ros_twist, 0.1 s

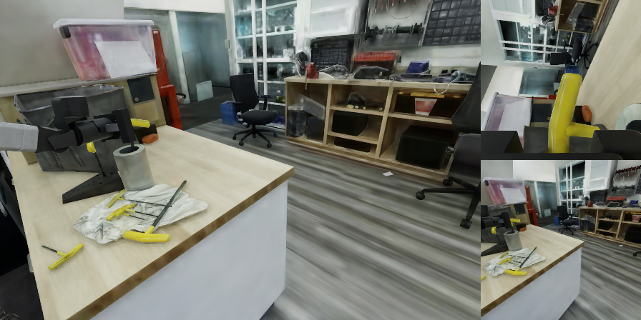R 680 54 244, 98 16 -13, -11 -13 -99, 22. Camera 186 -645 442, 80 41 -44, 43 -90 -7

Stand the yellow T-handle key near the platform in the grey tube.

twist: {linear: {x: -0.018, y: -0.004, z: -0.073}, angular: {x: 0.00, y: 0.00, z: 0.00}}
gripper: {position: 0.000}
